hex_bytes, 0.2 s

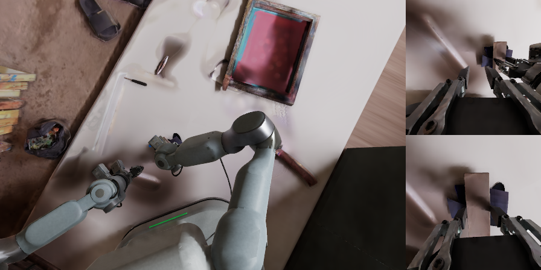R -144 1270 11, -7 99 7, 70 0 71, 50. L -264 1160 -73, 18 97 19, 73 -26 63, 35. Camera 1321, 0 100 7, 100 0 0

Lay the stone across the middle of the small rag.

800800800800800800D94800800800800800800A50
